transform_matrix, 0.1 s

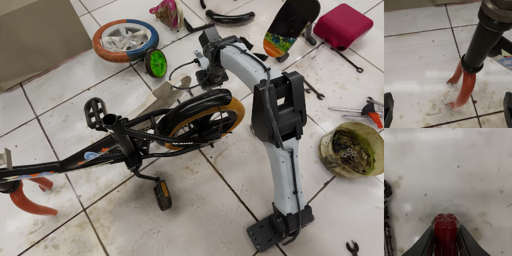R 518 -249 28, 23 6 -97, -3 -100 -6, 20. L 276 389 304, 84 0 -54, 0 -100 0, 98. Camera 112 17 702, 37 -19 -91, -45 -89 0
right matrix: 0.972 -0.032 0.233 0.518 -0.046 -0.997 0.056 -0.249 0.230 -0.065 -0.971 0.028; gripper: 0.020
left matrix: 0.544 0.003 0.839 0.276 0.005 -1.000 0.000 0.389 0.839 0.005 -0.545 0.304; gripper: 0.098

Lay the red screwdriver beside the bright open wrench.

right matrix: 0.971 -0.006 0.238 0.521 -0.025 -0.996 0.080 -0.241 0.236 -0.084 -0.968 0.016; gripper: 0.010
left matrix: 0.544 0.002 0.839 0.276 0.005 -1.000 -0.001 0.389 0.839 0.005 -0.544 0.304
